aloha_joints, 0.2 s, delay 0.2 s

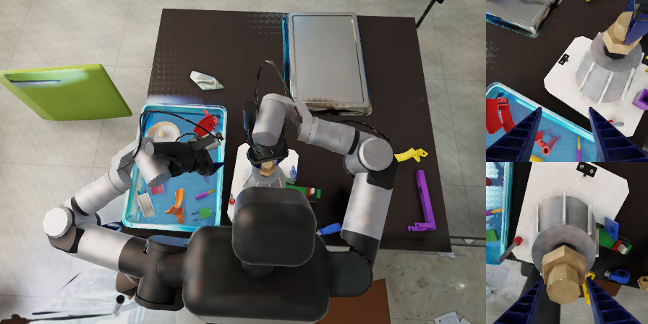R joints -104 -40 67 -92 -103 97 -29, 338 -33 305, -1 -1 -100, 28 -96 0, 51. L joints -30 79 -9 -134 88 60 97, 360 126 320, 38 -60 -70, -88 -46 -9, 57. Camera -47 22 1341, 35 2 -94, 4 -100 -1
[-0.518, 1.373, -0.159, -2.346, 1.537, 1.053, 1.685, 0.55, -1.818, -0.703, 1.168, -1.600, -1.791, 1.699, -0.503, 0.49]

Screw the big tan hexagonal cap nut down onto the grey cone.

[-0.518, 1.373, -0.159, -2.346, 1.537, 1.053, 1.685, 0.55, -1.850, -0.688, 1.193, -1.628, -1.778, 1.703, -1.278, 0.51]
